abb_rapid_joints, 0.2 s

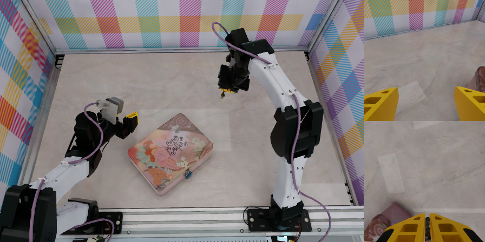R joints 19 115 112 -72 -8 31, 415 -149 165, 20 21 -96, -19 -95 -25, 4. L joints -9 67 21 29 22 2, 335 189 152, 82 -51 -28, -51 -86 8, 57. Camera -155 4 943, 49 0 -87, -1 -100 -1
T_ROB_R: MoveAbsJ [18.6,115.4,112.4,-72.0,-8.4,30.7], vmax, fine, tool0;
T_ROB_R: g_MoveTo 4.0;
T_ROB_L: MoveAbsJ [-8.7,67.2,21.2,28.8,21.9,1.7], vmax, fine, tool0;
T_ROB_L: g_MoveTo 57.0;

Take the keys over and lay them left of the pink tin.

T_ROB_R: MoveAbsJ [19.5,116.3,119.4,-75.3,-11.5,41.8], vmax, fine, tool0;
T_ROB_R: g_MoveTo 0.0;
T_ROB_L: MoveAbsJ [-12.3,72.3,20.7,40.2,27.7,3.1], vmax, fine, tool0;
T_ROB_L: g_MoveTo 54.1;
